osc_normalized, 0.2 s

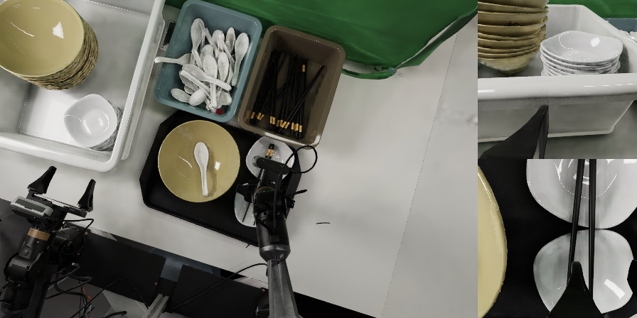R 297 -181 92, 8 0 -100, 2 -100 0, 47. L 184 294 144, 97 -1 -25, -2 -100 -2, 100. Camera 301 -111 966, 7 2 -100, 30 -95 0

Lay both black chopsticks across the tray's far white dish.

[0.009, 0.028, -0.021, 0.001, 0.027, -0.013, 0.08, 0.000, 0.000, 0.000, 0.000, 0.000, 0.000, -1.00]
